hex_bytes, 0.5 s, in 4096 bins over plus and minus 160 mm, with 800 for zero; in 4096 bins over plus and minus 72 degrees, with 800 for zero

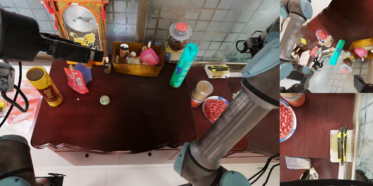R 645 720 672, -2 99 12, -13 -12 98, 88. L -86 301 279, 71 59 39, -67 40 62, 87. Camera 959, 7 86 51, 100 -8 0

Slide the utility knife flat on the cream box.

done
